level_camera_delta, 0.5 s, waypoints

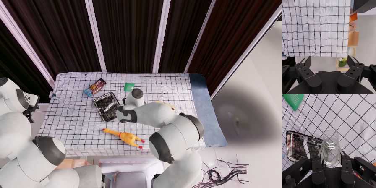R -71 1091 585, -22 95 21, 64 31 -70, 36. L -633 943 452, -1 100 -1, 0 -1 -100, 85. Camera 1237, 2 84 55, 100 -3 0

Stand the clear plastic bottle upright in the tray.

R362500569540488444464 L500500500500500500500
